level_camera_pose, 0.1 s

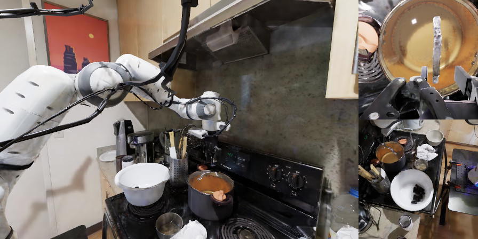R 157 304 690, 0 100 -1, -34 1 94, 41. Camera 518, 0 12 99, 100 0 0
R539576423500600499466501594041

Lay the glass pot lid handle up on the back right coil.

hold
